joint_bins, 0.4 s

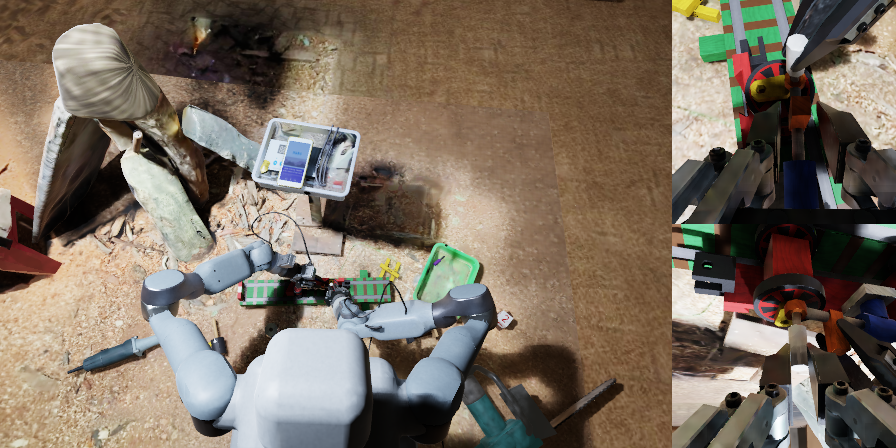R joints -9 57 -84 108 -92 -7 -59, 384 -2 160, 61 26 -75, -35 94 4, 11. L joints 5 -50 72 -73 -38 -6 43, 388 31 145, -14 -70 -70, -99 14 6, 23. Camera 25 -30 1568, 40 1 -92, 3 -100 0

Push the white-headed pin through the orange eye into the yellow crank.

129 128 129 128 129 128 128 0 128 128 128 128 128 128 128 61
